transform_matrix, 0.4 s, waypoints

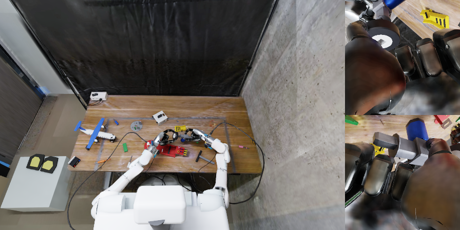R 523 -166 114, -8 83 -55, -100 -6 6, 27, tips -27 -143 238, -27 -181 240, -7 -144 142, 13 -146 138, 32 -150 128. L 508 -74 150, 9 -98 -20, 97 13 -18, 60, tips -39 135 234, -41 209 235, -12 152 144, 5 158 133, 24 162 123. Camera -106 -29 1373, 55 -2 -83, -2 -100 2
right matrix: -0.022 -0.996 -0.084 0.523 -0.558 -0.058 0.828 -0.166 -0.830 0.065 -0.554 0.114; gripper: 0.027; thumb: -0.027 -0.143 0.238; index: -0.027 -0.181 0.240; middle: -0.007 -0.144 0.142; ring: 0.013 -0.146 0.138; little: 0.032 -0.150 0.128
left matrix: -0.207 0.974 0.093 0.508 0.179 0.131 -0.975 -0.074 -0.962 -0.185 -0.202 0.150; gripper: 0.060; thumb: -0.039 0.135 0.234; index: -0.041 0.209 0.235; middle: -0.012 0.152 0.144; ring: 0.005 0.158 0.133; little: 0.024 0.162 0.123

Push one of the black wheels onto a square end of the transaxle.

right matrix: -0.022 -0.996 -0.083 0.523 -0.557 -0.057 0.828 -0.166 -0.830 0.065 -0.554 0.114; gripper: 0.000
left matrix: -0.209 0.974 0.090 0.507 0.181 0.129 -0.975 -0.076 -0.961 -0.188 -0.203 0.147; gripper: 0.017
